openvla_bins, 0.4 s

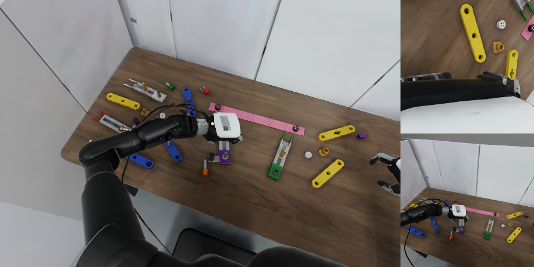R 528 117 699, -26 21 94, -27 -95 14, 48, tips -49 122 171, -44 187 168, -39 122 101, -55 121 97, -76 122 92. L 84 31 825, 0 44 90, 100 0 0, 53, tips 31 119 179, 29 190 176, 27 120 107, 46 120 106, 67 124 106. Camera 807, 0 -44 -90

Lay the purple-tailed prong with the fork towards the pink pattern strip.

128 128 128 128 128 128 119 128 128 128 128 128 128 128 128 128 128 128 128 128 128 128 129 129 128 128 128 128 155 128 128 128 128 128 128 128 128 128 128 128 128 128 128 128
